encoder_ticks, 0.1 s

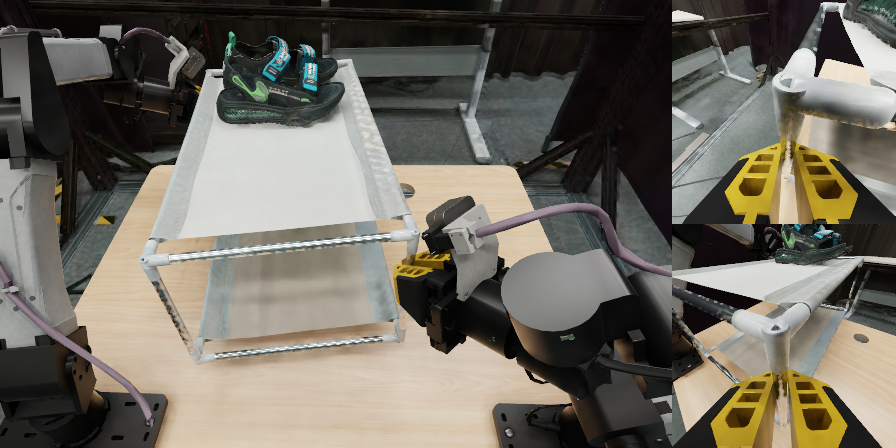R joints 94 32 23 -18 48 23, 106 -88 196, 69 65 -31, 67 -74 -4, 8. L joints 8 131 109 -40 62 53, 532 235 147, 34 -84 -42, -91 -41 9, 8. Camera -163 -26 548, 69 4 -72, 3 -100 -2
3116,2417,2311,1842,2593,2314,8,2134,3543,3294,1590,2751,2654,8

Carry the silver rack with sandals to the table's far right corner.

2865,2340,2259,1860,2319,2153,0,2173,3441,3171,1689,2699,2598,0
